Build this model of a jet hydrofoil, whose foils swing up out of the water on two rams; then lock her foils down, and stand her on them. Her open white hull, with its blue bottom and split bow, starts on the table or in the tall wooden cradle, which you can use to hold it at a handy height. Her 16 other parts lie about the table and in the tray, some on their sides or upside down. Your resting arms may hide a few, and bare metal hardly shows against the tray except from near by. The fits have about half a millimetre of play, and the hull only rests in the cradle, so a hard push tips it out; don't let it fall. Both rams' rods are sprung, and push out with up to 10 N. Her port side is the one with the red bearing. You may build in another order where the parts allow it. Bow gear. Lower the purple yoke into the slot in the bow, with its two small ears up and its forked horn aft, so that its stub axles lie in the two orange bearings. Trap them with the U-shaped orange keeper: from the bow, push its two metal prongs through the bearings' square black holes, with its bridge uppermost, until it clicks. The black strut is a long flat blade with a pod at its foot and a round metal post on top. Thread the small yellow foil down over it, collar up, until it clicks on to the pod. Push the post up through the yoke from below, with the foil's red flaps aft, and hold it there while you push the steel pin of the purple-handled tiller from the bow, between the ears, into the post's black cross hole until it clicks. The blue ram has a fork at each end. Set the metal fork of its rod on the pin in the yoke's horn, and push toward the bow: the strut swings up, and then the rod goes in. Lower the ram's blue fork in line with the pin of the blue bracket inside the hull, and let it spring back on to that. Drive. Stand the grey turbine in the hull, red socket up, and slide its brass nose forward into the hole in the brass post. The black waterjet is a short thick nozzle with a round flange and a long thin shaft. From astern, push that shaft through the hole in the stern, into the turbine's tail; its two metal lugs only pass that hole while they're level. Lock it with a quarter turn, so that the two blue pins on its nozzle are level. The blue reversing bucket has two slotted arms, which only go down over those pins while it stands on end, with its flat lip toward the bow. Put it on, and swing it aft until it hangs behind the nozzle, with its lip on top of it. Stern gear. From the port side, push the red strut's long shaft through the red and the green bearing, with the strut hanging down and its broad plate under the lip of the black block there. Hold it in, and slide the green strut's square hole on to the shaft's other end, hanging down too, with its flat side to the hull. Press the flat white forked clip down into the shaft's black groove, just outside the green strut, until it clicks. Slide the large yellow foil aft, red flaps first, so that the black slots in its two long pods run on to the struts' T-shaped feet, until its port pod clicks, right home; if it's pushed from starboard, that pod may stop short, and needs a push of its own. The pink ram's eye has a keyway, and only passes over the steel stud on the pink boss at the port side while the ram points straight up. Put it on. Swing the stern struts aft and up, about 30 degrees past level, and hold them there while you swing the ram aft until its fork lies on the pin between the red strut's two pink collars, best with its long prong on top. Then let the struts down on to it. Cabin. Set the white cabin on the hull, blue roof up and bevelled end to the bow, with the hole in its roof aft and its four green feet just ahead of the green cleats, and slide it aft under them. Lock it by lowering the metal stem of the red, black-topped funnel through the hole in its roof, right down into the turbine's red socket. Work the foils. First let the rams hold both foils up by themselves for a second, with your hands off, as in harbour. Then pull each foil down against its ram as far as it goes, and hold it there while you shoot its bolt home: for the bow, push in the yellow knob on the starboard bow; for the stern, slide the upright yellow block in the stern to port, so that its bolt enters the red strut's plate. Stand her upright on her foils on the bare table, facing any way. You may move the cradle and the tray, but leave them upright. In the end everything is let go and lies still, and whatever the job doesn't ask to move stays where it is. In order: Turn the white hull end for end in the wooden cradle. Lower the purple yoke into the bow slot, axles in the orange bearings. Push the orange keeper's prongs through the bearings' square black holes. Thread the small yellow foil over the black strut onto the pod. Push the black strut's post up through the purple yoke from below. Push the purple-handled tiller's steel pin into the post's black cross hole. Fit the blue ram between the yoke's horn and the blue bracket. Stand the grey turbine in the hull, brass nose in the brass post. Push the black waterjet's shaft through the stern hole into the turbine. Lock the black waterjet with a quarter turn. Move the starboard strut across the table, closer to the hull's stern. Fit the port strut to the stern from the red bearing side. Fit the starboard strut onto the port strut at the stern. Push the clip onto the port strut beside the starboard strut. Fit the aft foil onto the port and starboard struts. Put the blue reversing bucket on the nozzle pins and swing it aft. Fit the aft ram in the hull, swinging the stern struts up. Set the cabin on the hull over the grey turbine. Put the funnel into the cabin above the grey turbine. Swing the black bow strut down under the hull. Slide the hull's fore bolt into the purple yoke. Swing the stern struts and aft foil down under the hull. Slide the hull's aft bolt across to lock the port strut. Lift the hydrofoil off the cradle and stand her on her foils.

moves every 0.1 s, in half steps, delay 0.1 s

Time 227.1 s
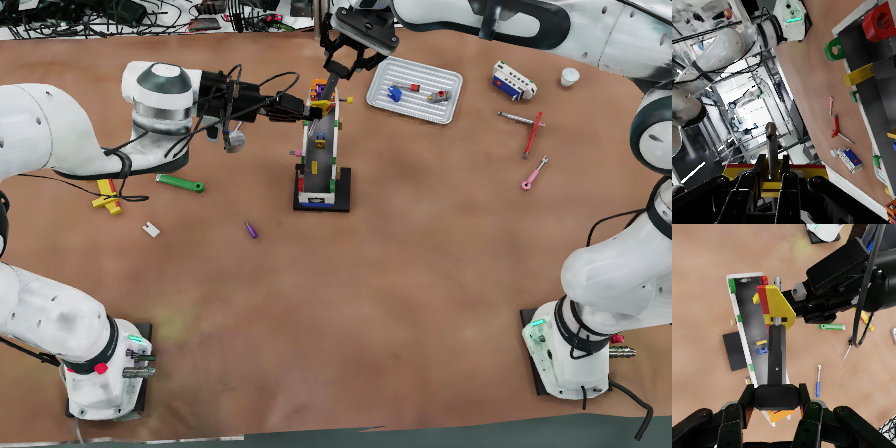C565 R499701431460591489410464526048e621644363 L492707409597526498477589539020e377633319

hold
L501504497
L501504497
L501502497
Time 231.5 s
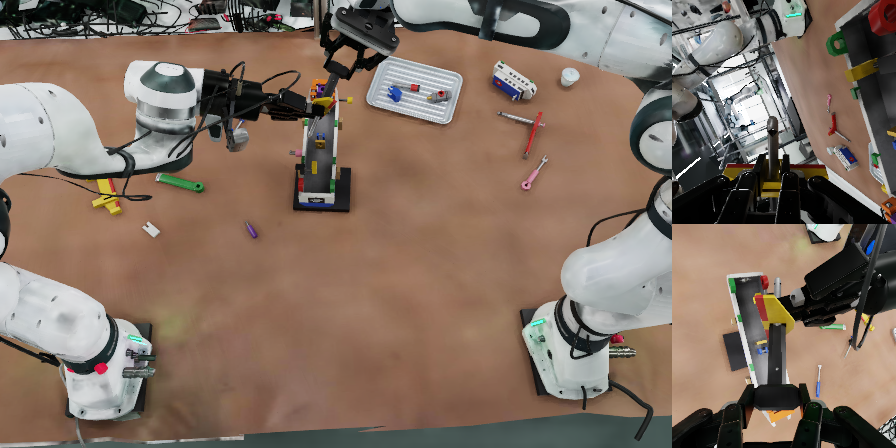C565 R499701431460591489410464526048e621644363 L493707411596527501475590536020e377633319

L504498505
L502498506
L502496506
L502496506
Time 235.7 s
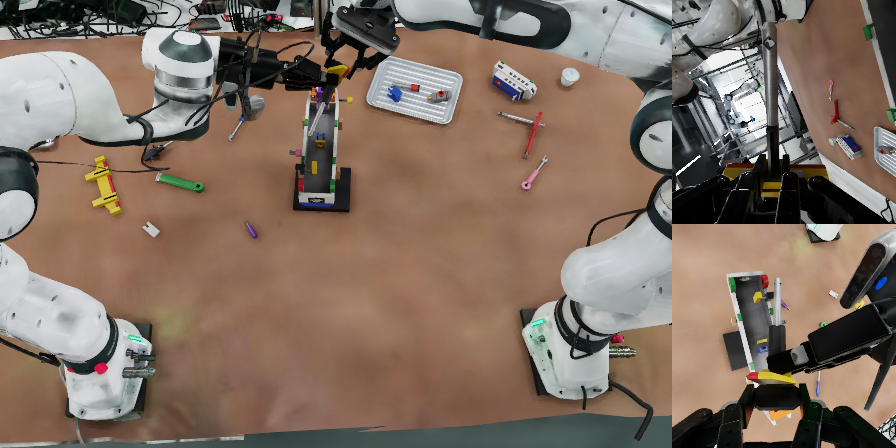C565 R500701432460591489411464527048e621644363 L500702427596527501475590537020e381636332

R498500496 L499496509
R498500494 L500496511
R498500494 L502494514
R498500494 L502494516
R498500494 L503494518
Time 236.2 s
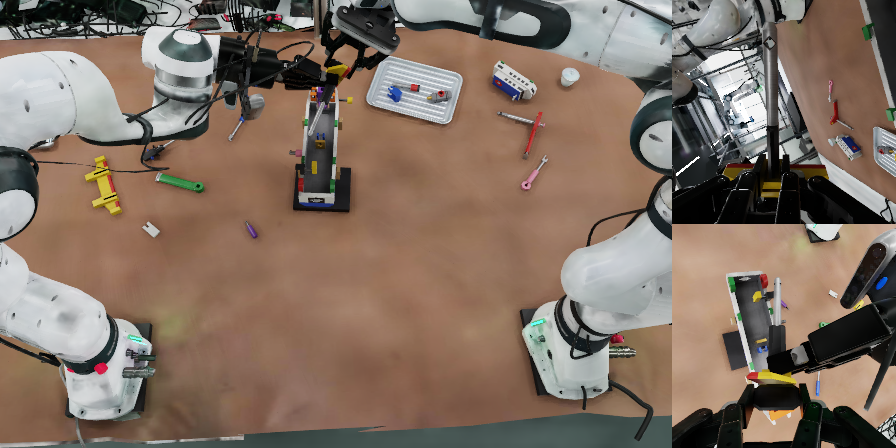C565 R500701432460591489411464527048e621644363 L500702427596527500475589537020e381636332

R498500494 L506492519
R497500493 L506492519
R496500491 L505490522
R495500489 L505490522
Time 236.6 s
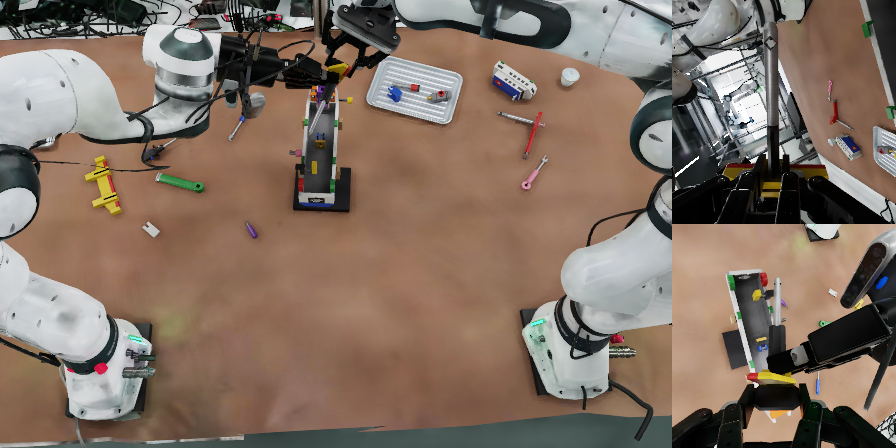C565 R500701433460591489411464527048e621644363 L500702428596527500475589537020e382636333

R495500487 L505490524
R495500487 L505490522
R494502485 L504490520
R491502484 L503490518
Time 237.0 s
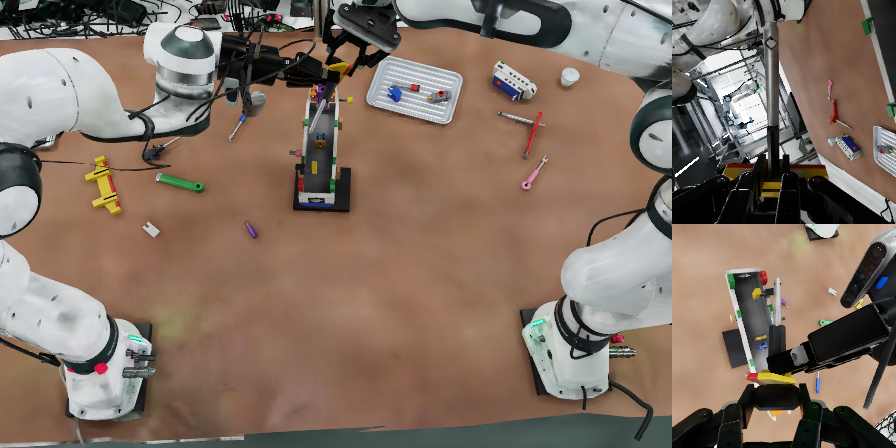C565 R501701433460591490411464528048e621644363 L501702428596527500474589537020e382636334

R491502482 L503490518
R491502482 L502490516
R491502482 L502490516
R491502482 L502490516
R491502482 L502490516
R491502482 L502492514
R491502482 L501494513
R491502482 L501496508
R491502482 L500498506
R491502482 L499500503500500500490
R491502482 L498502501
R491502482
R491502482
R491502482
R491502482
R491502482
R491502482
R491502482
R491502482
R491502482498496501514
R491502482498496501513
R491502482498496501513
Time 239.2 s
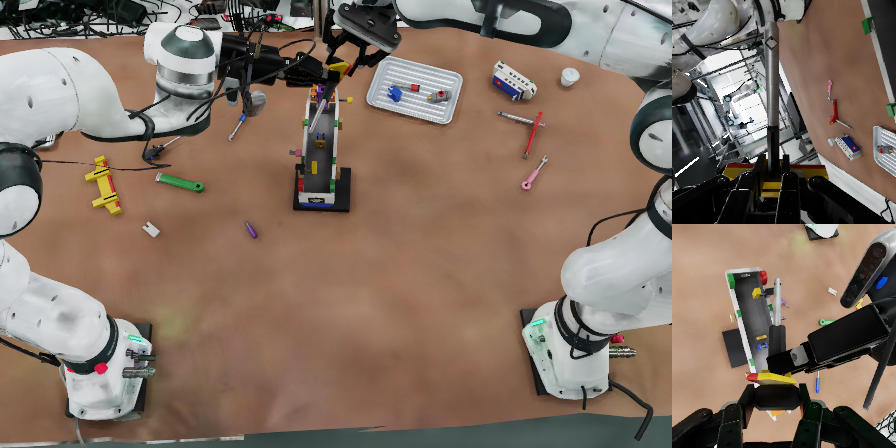C565 R500700433459591490411464528050e621644363 L501702428596527500474589537020e382636334

R494502485500496500509
R504506498
R509506507
R509506507
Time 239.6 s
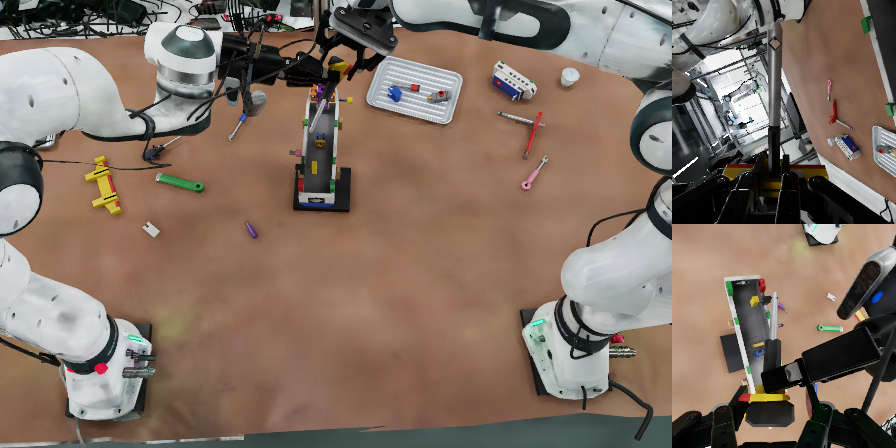C565 R498700430459591488411463526061e620644363 L501702429596528500474589537020e382637334

R509506507
R509506507
R509506507
R509506507
R509506507
R509506507
R523478514
R537448522500502500500
R549420525
R557398524502502499500
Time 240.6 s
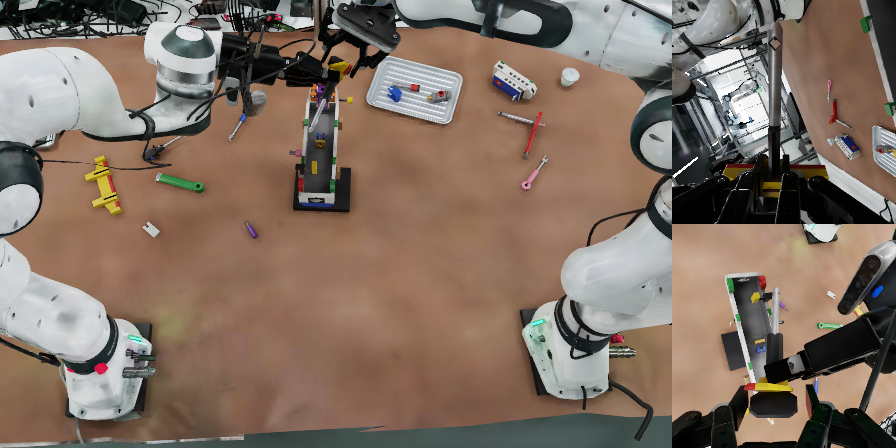C565 R500698433459590489411463527061e621644363 L500702429596528500474589537020e382637334

R546416512
R530442501
R516470491
R510486487
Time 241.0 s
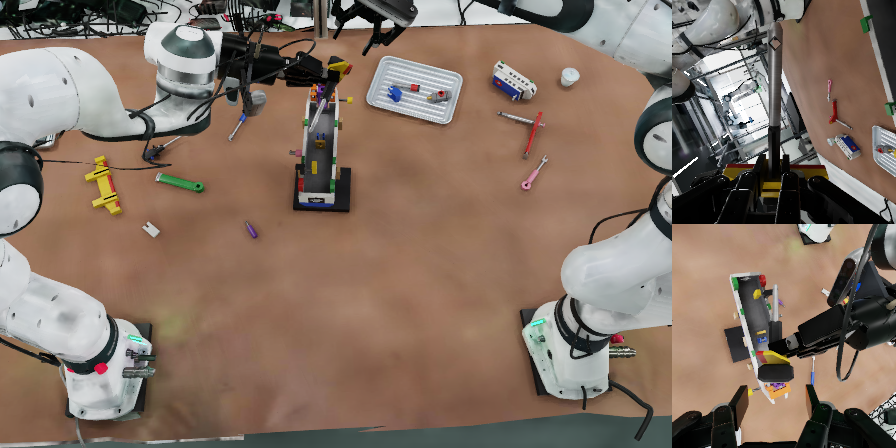C565 R505688436458590490412462528061e622643362 L500702429596528500474589537020e382637334

R511490489
R511490491
R511490491
R511490491
R511490491
R510490494
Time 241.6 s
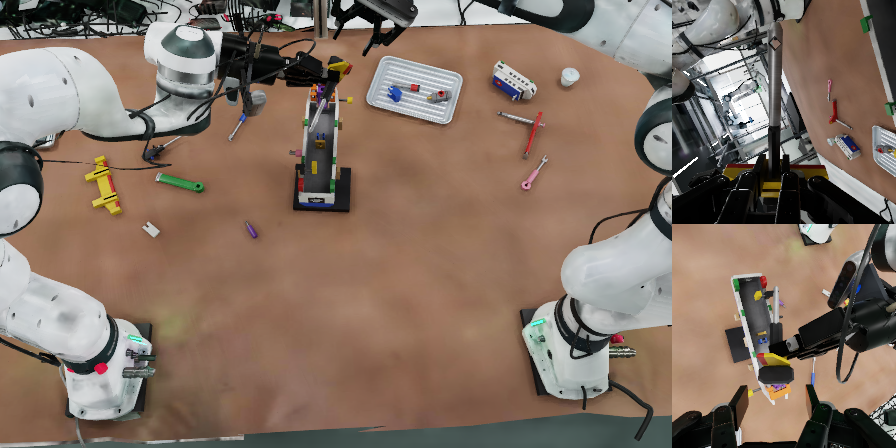C565 R505688436458590490412462528061e622643361 L500702429596528500474589537020e382637334

R509490496
R506492500
R504494500
R504496500
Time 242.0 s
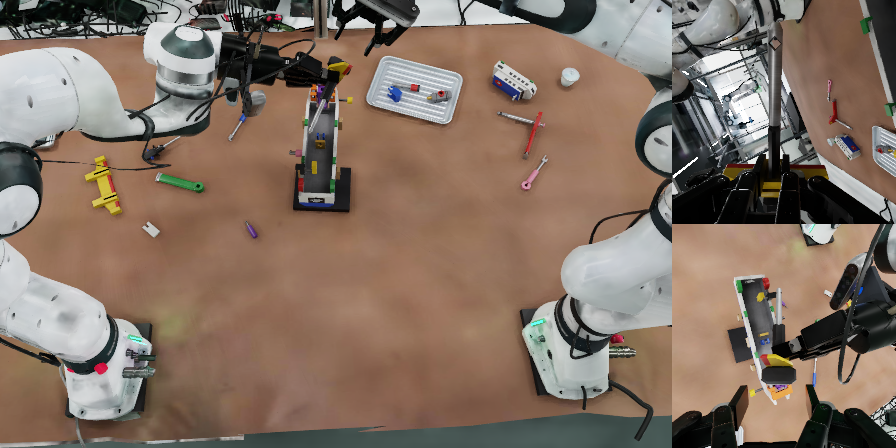C565 R506687435459591490411463527061e622642360 L500702429596528500474589537020e382636334

R505496502
R503496503
R503496503
R503496501
R503496501
R503496501
R503496501
R503496501
R503496501
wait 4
